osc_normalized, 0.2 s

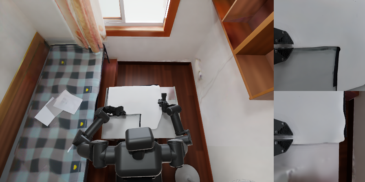R 516 -266 28, 57 3 -82, 3 -100 -1, 9. L 366 139 34, 1 -57 -82, -100 -2 0, 9. Camera 49 3 1367, 40 0 -92, -1 -100 0

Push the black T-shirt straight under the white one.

[0.000, 0.000, 0.000, 0.000, 0.000, 0.000, 1.00, 0.000, 0.004, 0.002, 0.000, 0.000, 0.000, 1.00]
